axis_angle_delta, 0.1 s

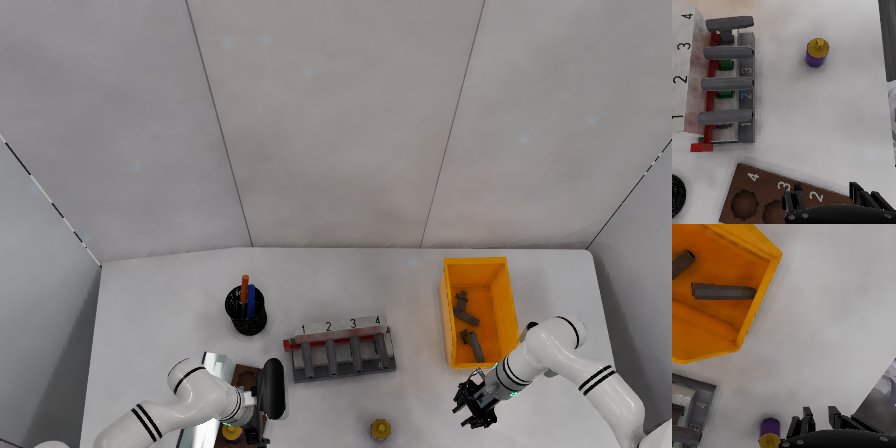R 305 -196 126, -16 30 -94, -89 -45 0, 24. L 303 189 116, 2 -21 -98, -100 -5 -1, 51. Camera 56 58 1359, 48 -2 -88, -3 -100 0

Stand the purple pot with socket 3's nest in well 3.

right position: 0.0 0.0 0.0; rotation: -0.73 -0.18 -0.65 0.1; gripper: 2.5
left position: -0.2 -3.6 0.4; rotation: -0.29 -0.08 0.96 5.3; gripper: 5.2
